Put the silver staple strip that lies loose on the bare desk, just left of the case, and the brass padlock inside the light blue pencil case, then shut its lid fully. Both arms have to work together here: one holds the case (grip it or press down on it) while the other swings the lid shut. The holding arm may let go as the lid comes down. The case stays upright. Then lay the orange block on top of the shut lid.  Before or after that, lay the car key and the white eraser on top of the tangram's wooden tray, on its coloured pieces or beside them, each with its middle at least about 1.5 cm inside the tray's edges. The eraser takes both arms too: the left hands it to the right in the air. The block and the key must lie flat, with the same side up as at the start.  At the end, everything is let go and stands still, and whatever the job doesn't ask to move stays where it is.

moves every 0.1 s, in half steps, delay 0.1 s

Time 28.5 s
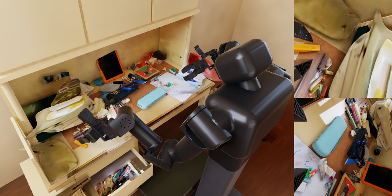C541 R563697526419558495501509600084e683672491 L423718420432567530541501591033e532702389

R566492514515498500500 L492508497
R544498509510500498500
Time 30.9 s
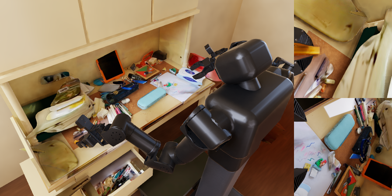C541 R575695529419559500500499600084e694667486 L417728422431567528538500593018e532703386

hold
hold
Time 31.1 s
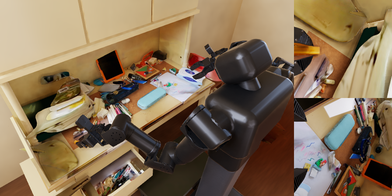C541 R575695529419559500500499600084e694667486 L417728422431567529538499593018e532703386

hold
L501480502
L500456500
L501414506499514503490
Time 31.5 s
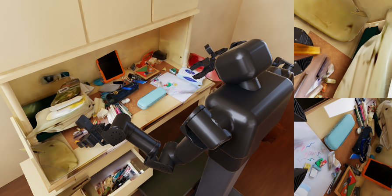C541 R575695529419559500500499600084e694667486 L418727422432568529538499593018e531703385

L506384513499528503490
L535396539500540504490
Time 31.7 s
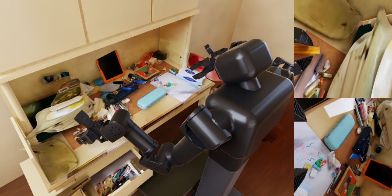C541 R575695529419559500500499600084e694667486 L419718422435568533544499590018e527701383

L566418573500548504490
L592458592498554501490
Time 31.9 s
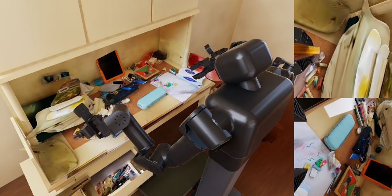C541 R575695529419559500500499600084e694667486 L423709427439567543557499582018e522699382

L598482596499554503490
L599500589498550501490
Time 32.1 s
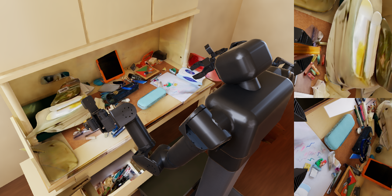C541 R575695529419559500500499600084e694667486 L433705437449567554572499570018e522700380

L599502589498550501490
L597498588499550503490e516508502
